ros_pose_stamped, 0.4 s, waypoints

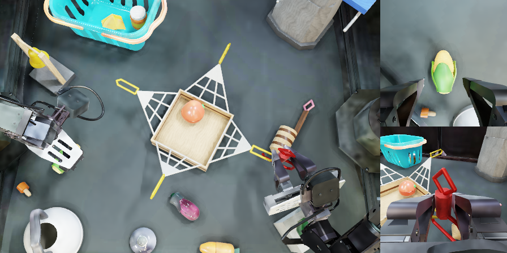R -88 -202 138, 92 32 -23, 33 -95 -1, 18. L -63 267 63, 0 0 -100, -56 -83 0, 56. Camera -242 -14 848, 29 0 -96, 0 -100 0
right_pose: {position: {x: -0.0877, y: -0.2023, z: 0.1382}, orientation: {x: -0.774, y: -0.127, z: -0.611, w: 0.106}}
right_gripper: {position: 0.0181}
left_pose: {position: {x: -0.0631, y: 0.2670, z: 0.0635}, orientation: {x: -0.956, y: 0.294, z: 0.002, w: 0.001}}
left_gripper: {position: 0.0565}

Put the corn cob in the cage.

right_pose: {position: {x: -0.0879, y: -0.2020, z: 0.1381}, orientation: {x: -0.774, y: -0.127, z: -0.611, w: 0.105}}
right_gripper: {position: 0.0000}
left_pose: {position: {x: -0.0620, y: 0.2695, z: 0.0190}, orientation: {x: -0.952, y: 0.305, z: -0.002, w: 0.008}}
left_gripper: {position: 0.0575}
